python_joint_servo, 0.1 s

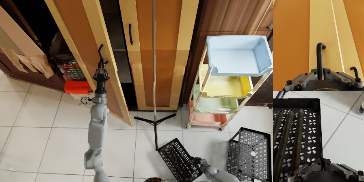R joints -13 29 -75 81 69 7 1, 454 -290 100, 56 38 -73, 56 -83 0, 4. L joints -4 -58 -16 -88 -38 16 -8, 706 304 1073, 79 -6 61, -7 -100 0, 11. Camera -6 -2 1839, 55 11 -83, 7 -99 -9
right.servo_j([-0.228, 0.506, -1.312, 1.408, 1.200, 0.117, 0.011])
right.gripper.move(0.004)
left.servo_j([-0.078, -1.014, -0.276, -1.537, -0.655, 0.281, -0.143])
left.gripper.move(0.011)

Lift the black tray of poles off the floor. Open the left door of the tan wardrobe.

right.servo_j([-0.121, 0.518, -1.257, 1.411, 1.089, 0.005, -0.166])
right.gripper.move(0.000)
left.servo_j([0.022, -0.897, -0.402, -1.661, -0.750, 0.338, -0.102])
left.gripper.move(0.000)
